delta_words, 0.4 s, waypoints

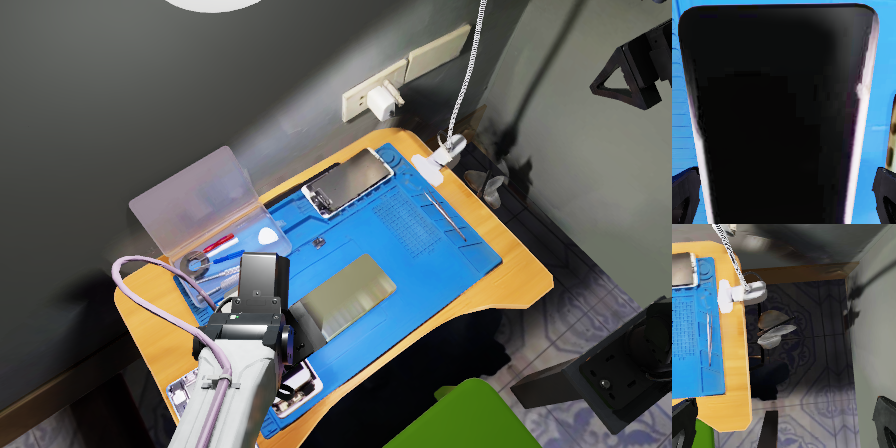R 336 401 385, -24 88 41, 85 -2 53, 90. L -91 681 118, -5 99 13, 82 -4 57, 89. Camera 707, 0 90 43, 100 0 0

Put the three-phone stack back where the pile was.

R right 0 L left 6 down 4 near 1 tipnear 1 ccw 1 tipleft 1 close 1
